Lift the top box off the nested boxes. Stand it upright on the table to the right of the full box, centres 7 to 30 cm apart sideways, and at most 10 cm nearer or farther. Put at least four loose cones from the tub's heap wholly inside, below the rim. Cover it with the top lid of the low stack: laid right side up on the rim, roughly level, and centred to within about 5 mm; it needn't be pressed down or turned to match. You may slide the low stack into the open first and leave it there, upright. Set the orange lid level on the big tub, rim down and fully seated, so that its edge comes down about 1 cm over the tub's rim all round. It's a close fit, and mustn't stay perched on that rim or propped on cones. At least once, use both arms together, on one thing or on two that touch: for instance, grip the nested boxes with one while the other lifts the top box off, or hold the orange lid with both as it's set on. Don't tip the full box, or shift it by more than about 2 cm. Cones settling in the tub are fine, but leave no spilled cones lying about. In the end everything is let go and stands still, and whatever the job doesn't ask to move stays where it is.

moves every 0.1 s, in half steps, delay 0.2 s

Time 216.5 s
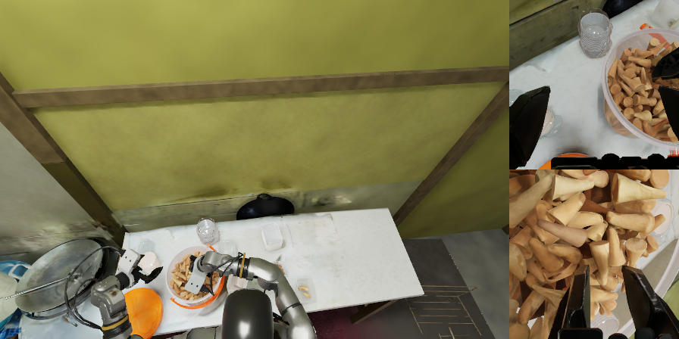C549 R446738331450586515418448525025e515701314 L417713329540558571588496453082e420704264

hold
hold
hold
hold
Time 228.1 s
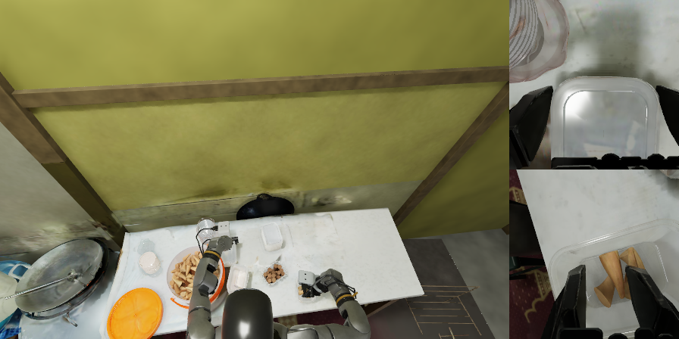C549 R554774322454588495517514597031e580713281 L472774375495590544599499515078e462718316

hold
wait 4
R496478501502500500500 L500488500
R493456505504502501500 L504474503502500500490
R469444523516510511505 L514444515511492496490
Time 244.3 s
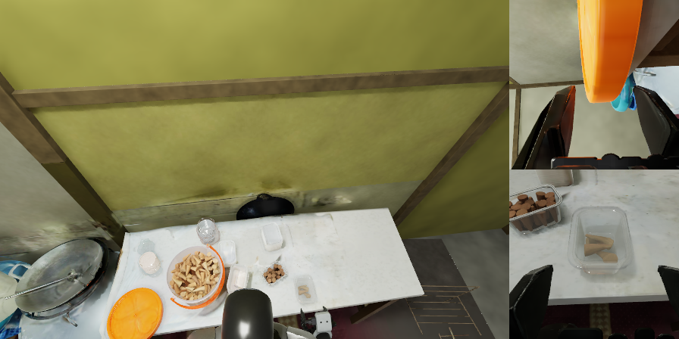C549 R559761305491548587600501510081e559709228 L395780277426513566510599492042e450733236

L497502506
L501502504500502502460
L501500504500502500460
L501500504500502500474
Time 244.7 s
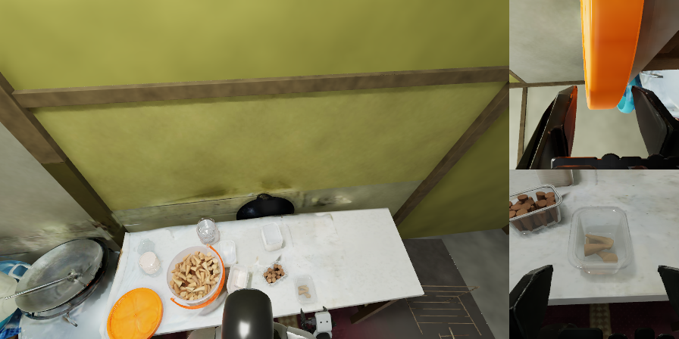C549 R559761305491548587600501510081e559709228 L393780278426509566507600494033e449736239

L501502504500502500478
L501502504500500500478
L502502502500500500478
hold
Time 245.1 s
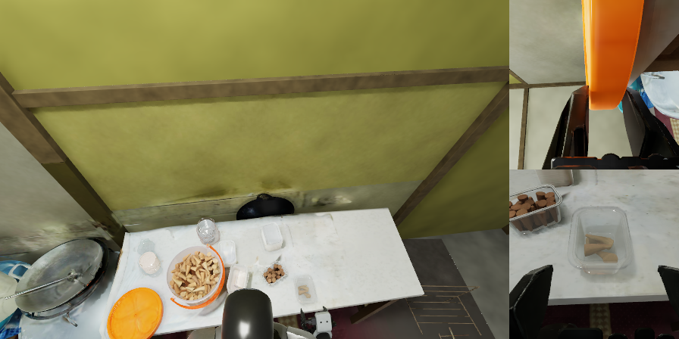C549 R559761305491548587600501510081e559709228 L393780278426508567506600494023e449736240

hold
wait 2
L498480500505500505490
L496458501512500510490
L487418504517502515490
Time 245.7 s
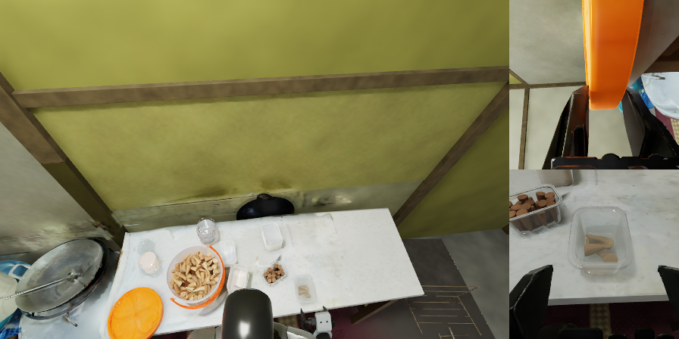C549 R559761305491548587600501510081e559709228 L393780279426508567506600494022e449735239

L479386504523504517490
L475374512518512511490
L476374522515518507490
L482376529509524504490
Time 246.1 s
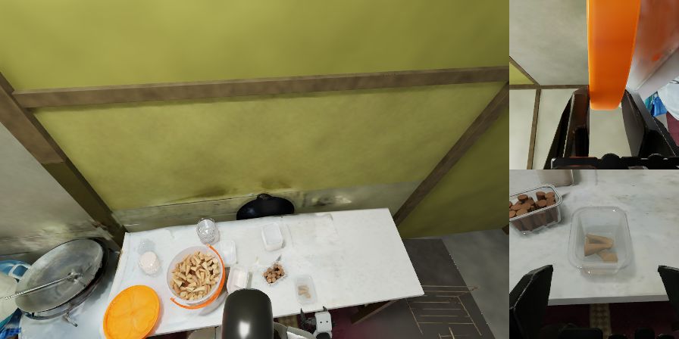C549 R559761305491548587600501510081e559709228 L392769278428501569501600500022e449730234

L486374530509524504490
L493356537509532504490
L498340544510540502490
L518346554510548502490
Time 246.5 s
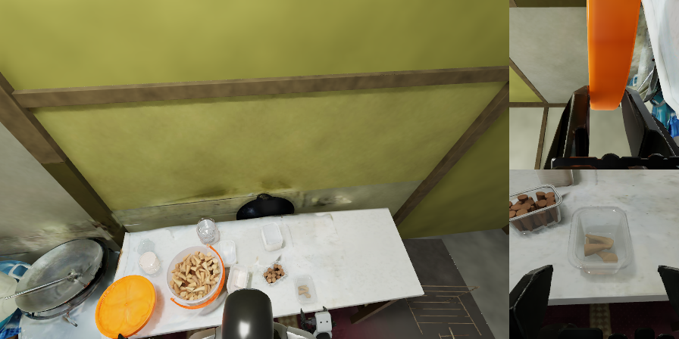C549 R559761305491548587600501510081e559709228 L390750282439500579500600500022e445716228

L537354566512554502490
L566388573512560502490
L587412577512564502490
L613446580510570500490
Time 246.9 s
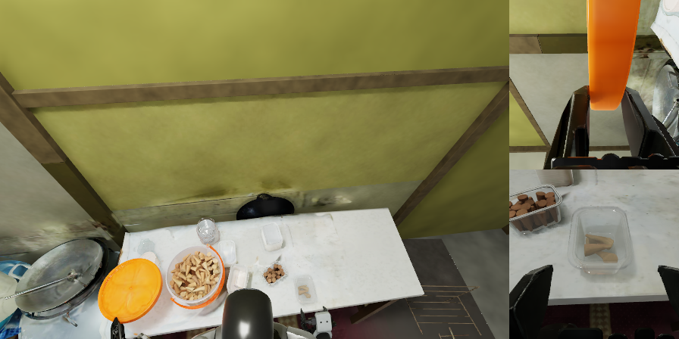C549 R559761305491548587600501510081e559709228 L395728291466501594501600499022e440701228

L630472581508574501490
L629490574506572503490
L622496569506568503490
L591496549506550501490
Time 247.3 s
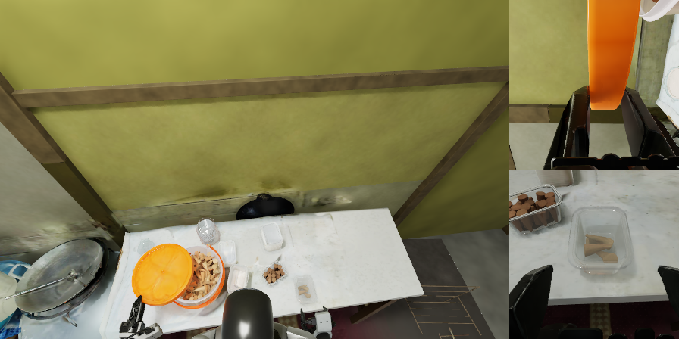C549 R559761305491548587600501510081e559709228 L415722306508499600503600501022e434697233

L565496534504536499490e478518529
L530492516504518499490
L513490506504508501490
L500490502
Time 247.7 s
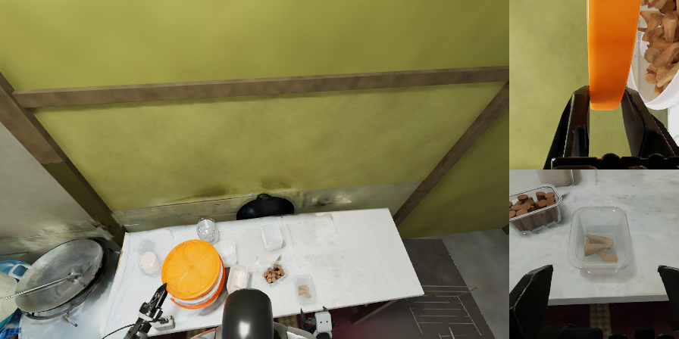C549 R559761305491548587600501510081e559709228 L431723315537499593502600500022e429699239

L496488501506498501490
L495486503506498499490
L495486503506498499490
L495486503506498499490
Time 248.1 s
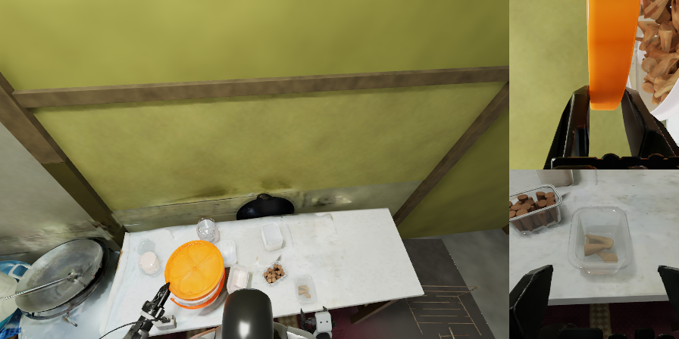C549 R559761305491548587600501510081e559709228 L432724315540500592502600499022e429700240

L496488501506498499490
L496492501
L498496502
hold
hold
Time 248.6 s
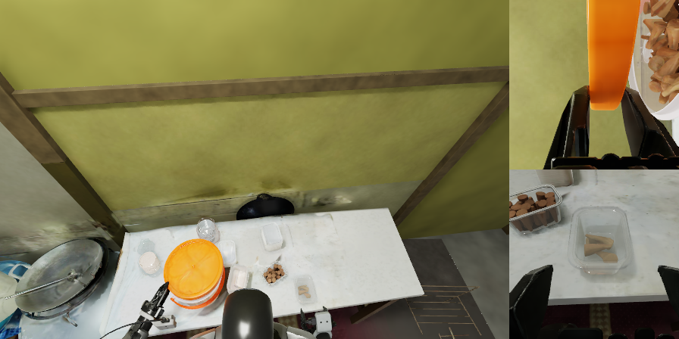C549 R559761305491548587600501510081e559709228 L431722315539497592502600502022e429700239

hold
hold
L497508508490500508490
L492516513483500517490
L491522515480500523490
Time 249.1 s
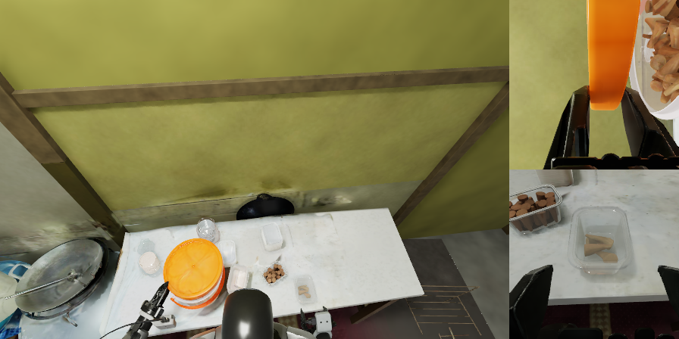C549 R559761305491548587600501510081e559709228 L431722315539498592502600502022e429700240

L494524511482500523490
L497524506487500516490
L502522502495502507490
L498518500
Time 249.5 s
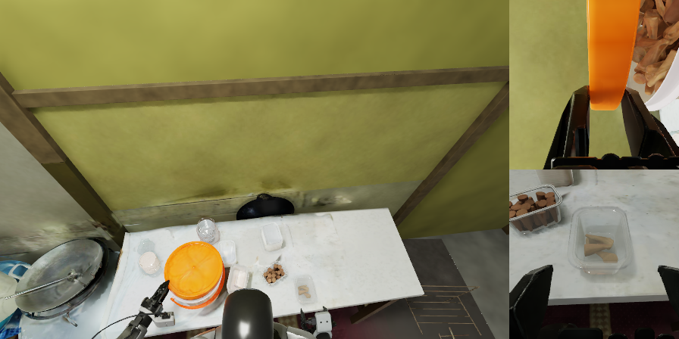C549 R559761305491548587600501510081e559709228 L430726317539513591491599490022e428697241

L497520493
L494514491
L494512491
L492512490
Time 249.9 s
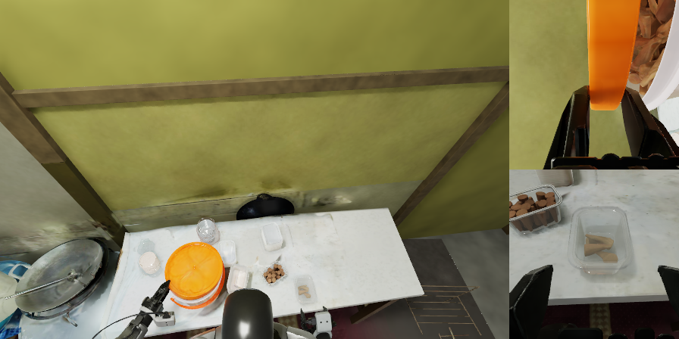C549 R559761305491548587600501510081e559709228 L430728317539513591490599490022e427698242

L491514492498500502490
L495514493
L495514495
L497512495
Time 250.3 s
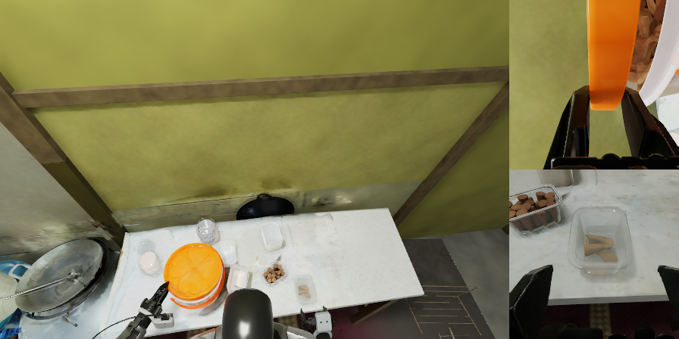C549 R559761305491548587600501510081e559709228 L429728316540512591491599491022e427698242

L496512497
L496510497
L496510497
L496510497
L496510497
L496508497
L496508497
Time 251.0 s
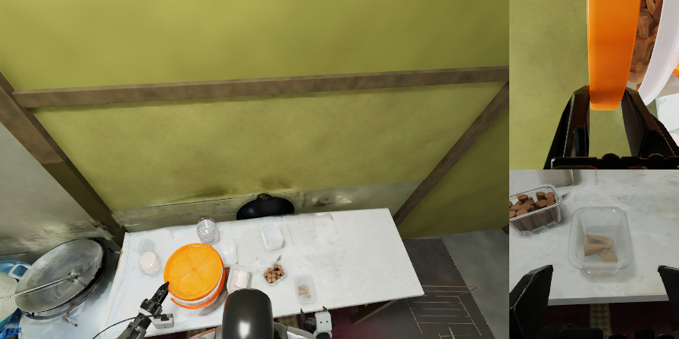C549 R559761305491548587600501510081e559709228 L429728316540511591491599492022e427699242

L496506497
L496506497
L496504497498498500514
L494502497498498500507
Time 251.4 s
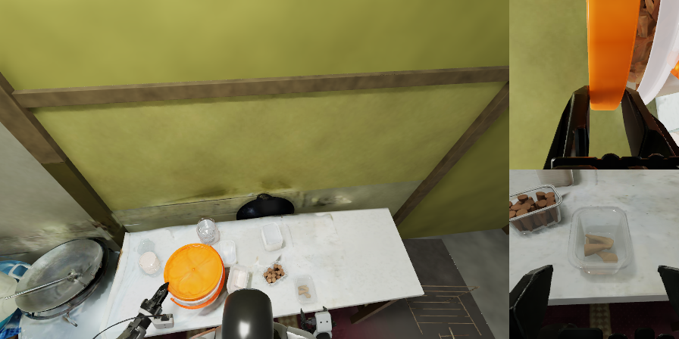C549 R559761305491548587600501510081e559709228 L429728316540512591491599492022e427699242

L489496492500498498505
L490498486
L485494471500498498500
L485482463507494495500
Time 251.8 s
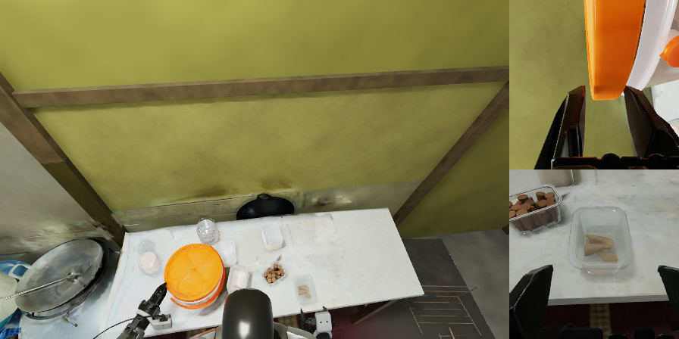C549 R559761305491548587600501510081e559709228 L426730315537515592488599488028e428698241

L484480454507490495507
L486480455507488495507
L495482473507494495500
L504482491509500496500
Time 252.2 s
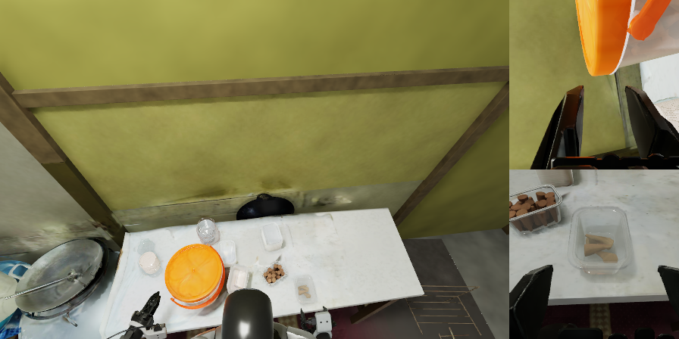C549 R559761305491548587600501510081e559709228 L422731307530517594488598486032e430698238

L509484504509504496500
L509484504507504495500
L509484504507504495500
L509484504507504495500
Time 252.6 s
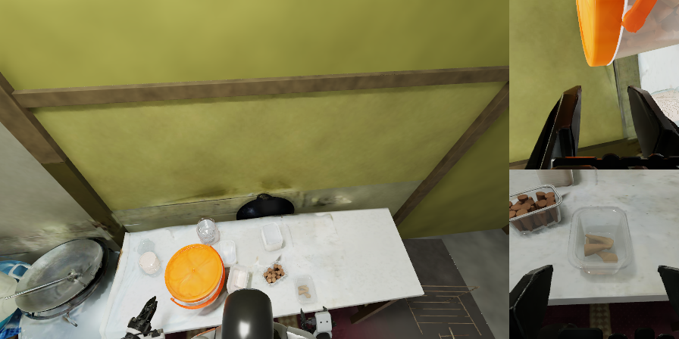C549 R559761305491548587600501510081e559709228 L421730305527517595489598486034e432698235

L507486505507502497500
L506492503
L504494503
L500496502
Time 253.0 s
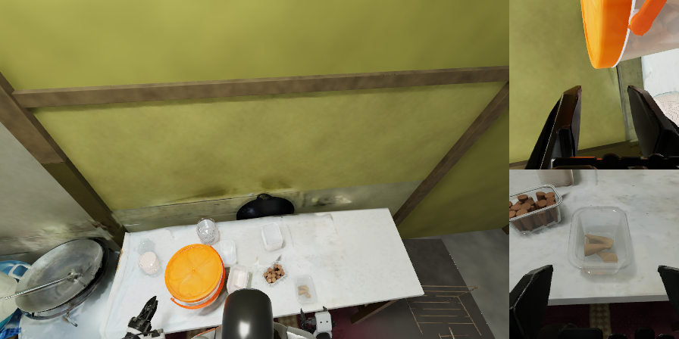C549 R559761305491548587600501510081e559709228 L421729305529515595490599488034e432697235

hold
hold
hold
hold
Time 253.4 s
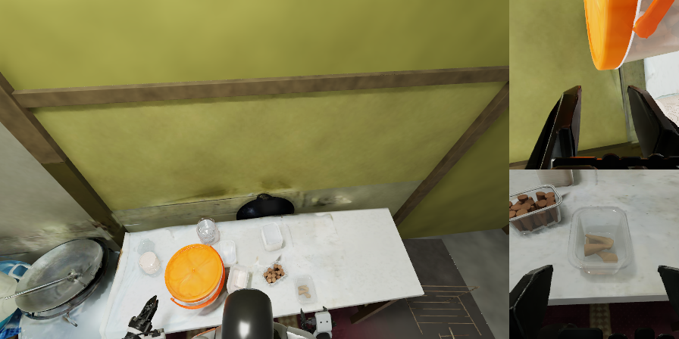C549 R559761305491548587600501510081e559709228 L422729305529513595490599489034e432698235

hold
hold
hold
hold
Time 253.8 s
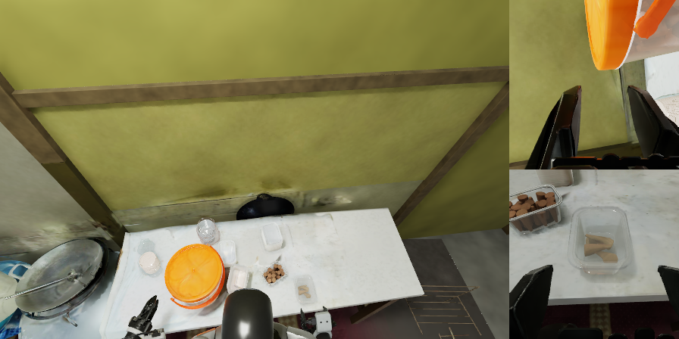C549 R559761305491548587600501510081e559709228 L422729305529513595490599489034e432698235

hold
hold
hold
hold
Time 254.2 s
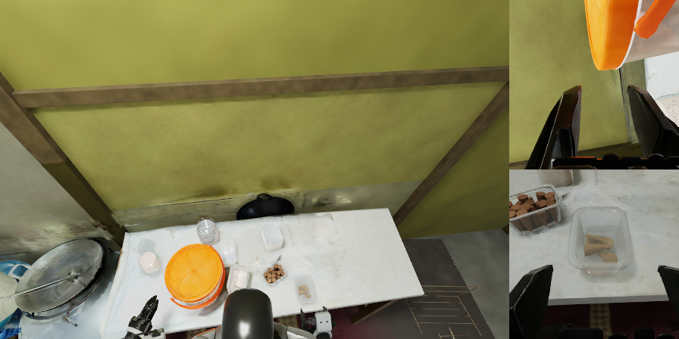C549 R559761305491548587600501510081e559709228 L422729305529513595490599489034e432698235

hold
hold
hold
hold
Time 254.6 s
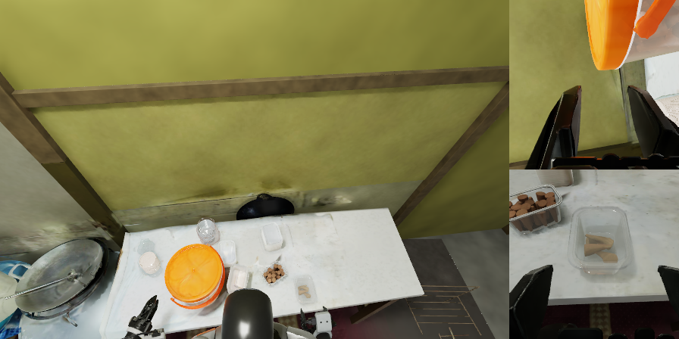C549 R559761305491548587600501510081e559709228 L422729305529513595490599489034e432698235

done
